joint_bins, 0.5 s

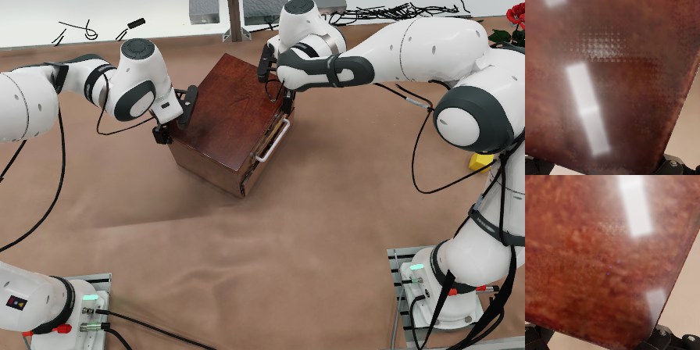R joints 23 25 13 -101 -6 126 -35, 533 -155 165, -2 1 -100, 96 -29 -2, 88. L joints -22 9 -12 -125 7 135 67, 461 209 170, 3 0 -100, -96 29 -3, 88. Camera -146 -16 1102, 42 -3 -91, -9 -100 -1

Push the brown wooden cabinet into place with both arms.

131 116 127 108 129 138 157 254 133 134 125 134 127 129 158 255
